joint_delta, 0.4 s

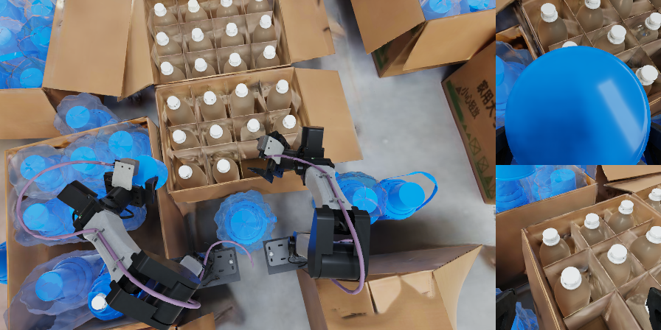R joints -13 86 35 -13 -59 -61, 297 -70 567, 41 79 -46, 89 -46 0, 89. L joints 44 85 51 -39 42 61, 288 274 585, 62 -32 -71, -41 -91 6, 85. Camera 83 -5 1397, 22 -4 -97, -18 -98 0

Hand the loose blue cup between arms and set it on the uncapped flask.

R498491502474509498501 L684435432643420315459
